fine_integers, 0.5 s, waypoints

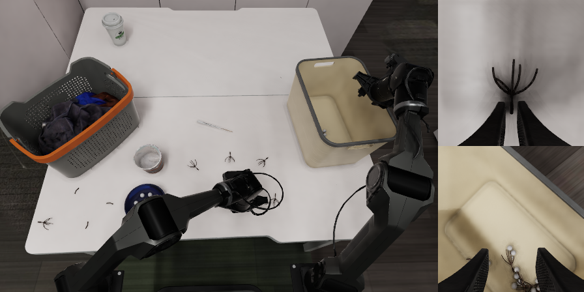R 494 -501 256, 46 -18 -87, -64 -75 -18, 39. L 224 -103 18, 0 1 -100, 3 -100 -1, 10. Camera -2 -2 866, 48 -5 -88, -3 -100 3
49371,-50060,25555,-28231,11185,-7981,3891,22430,-10331,1779,-31355,-499,52,1026

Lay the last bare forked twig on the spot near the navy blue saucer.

49370,-50064,25555,-28245,11191,-7983,4008,22543,-10487,1401,-31455,-357,-86,2432
